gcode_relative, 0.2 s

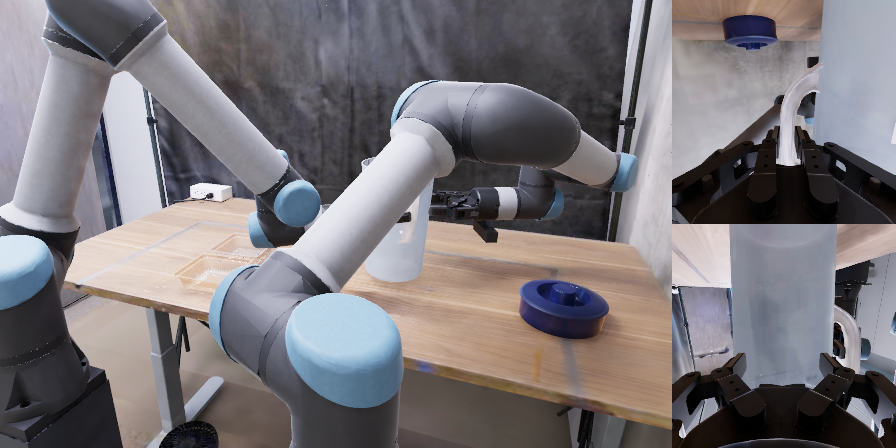R 620 -231 180, -39 92 1, -92 -39 0, 85. L 488 -199 194, 39 -91 10, 91 40 7, 17. Camera -367 -376 486, 88 33 -34, 35 -94 0

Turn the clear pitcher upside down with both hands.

T1 G91 G1 X1.2 Y-1.3 Z1.4 A-0.7 B1.6 C0.1 S85.0
T2 G91 G1 X1.0 Y0.7 Z4.9 A-1.0 B1.8 C0.0 S0.0
